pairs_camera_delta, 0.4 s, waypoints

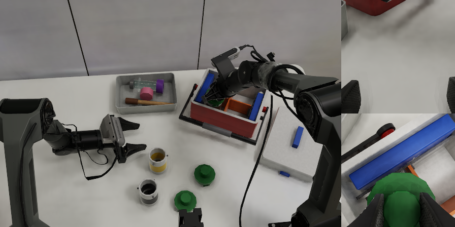R 140 -68 1047, -29 14 95, 83 -45 32, 28. L -97 70 1044, 90 -3 44, 31 77 -56, 71. Camera 919, 0 -59 -81

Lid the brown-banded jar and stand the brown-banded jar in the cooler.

R: position x=+1 y=+7 z=+4 rotation rx=-1.1 ry=+0.6 rz=-1.1 grip=-28 | L: position x=-1 y=+0 z=+0 rotation rx=-0.3 ry=-0.1 rz=+0.1 grip=+1
